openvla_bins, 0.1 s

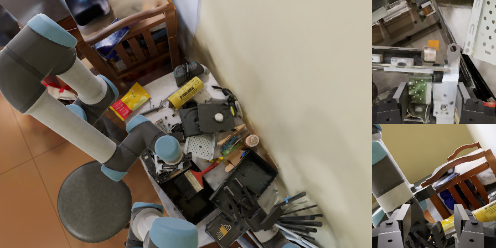R 160 216 1007, -60 -78 15, 69 -42 59, 41. L -38 147 1194, 7 26 96, 99 -12 -4, 42. Camera 1318, 0 -19 -98

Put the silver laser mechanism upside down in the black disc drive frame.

128 128 128 128 128 128 122 128 128 129 128 128 128 7
